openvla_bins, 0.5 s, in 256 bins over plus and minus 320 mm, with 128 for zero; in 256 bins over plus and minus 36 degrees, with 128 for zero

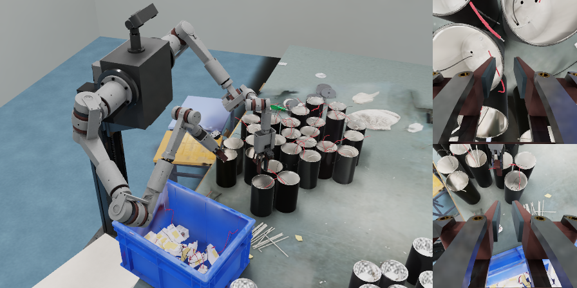R 22 47 1717, 46 46 75, 60 46 -65, 16. L 196 108 1952, 0 83 56, -88 26 -39, 26. Camera 1347, 0 -83 -56

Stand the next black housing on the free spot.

128 128 128 128 128 128 57 129 130 130 128 129 128 0
